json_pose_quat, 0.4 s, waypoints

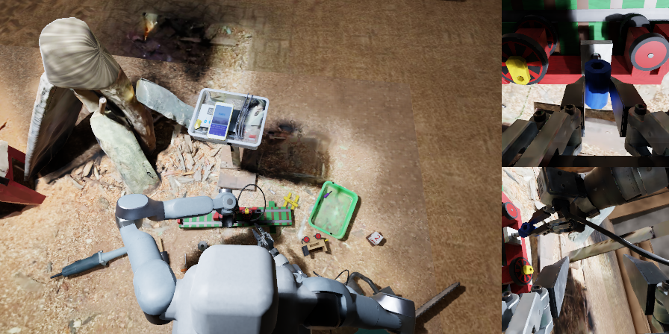R 281 -40 298, 81 55 -19, 34 -17 93, 50. L 394 79 148, 16 -2 -99, -5 100 -3, 20. Camera 25 -30 1568, 40 1 -92, 3 -100 0
{"right": {"position": [0.281, -0.040, 0.298], "rotation": [0.199, 0.472, 0.611, 0.603], "gripper": 0.050}, "left": {"position": [0.394, 0.079, 0.148], "rotation": [0.078, -0.026, 0.997, -0.011], "gripper": 0.020}}

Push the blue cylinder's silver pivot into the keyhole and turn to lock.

{"right": {"rotation": [0.198, 0.472, 0.611, 0.604]}, "left": {"position": [0.391, 0.080, 0.150], "rotation": [0.070, -0.027, 0.997, -0.014], "gripper": 0.000}}
